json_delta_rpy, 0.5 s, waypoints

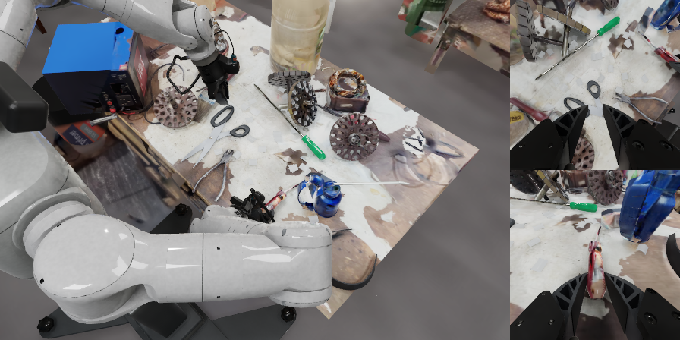R 389 -172 20, 75 1 -66, 2 -100 1, 28. L 523 121 162, 17 -20 -97, -77 -64 -1, 34. Camera 53 -459 942, 38 37 -85, 69 -72 -1

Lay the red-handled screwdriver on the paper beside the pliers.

{"right": {"position": {"x": 1.3, "y": 39.9, "z": 17.2}, "rotation": {"roll": 0.5, "pitch": 0.5, "yaw": 13.0}, "grip": 0.10}, "left": {"position": {"x": 0.0, "y": 0.1, "z": 0.0}, "rotation": {"roll": 0.1, "pitch": 0.0, "yaw": 0.0}}}
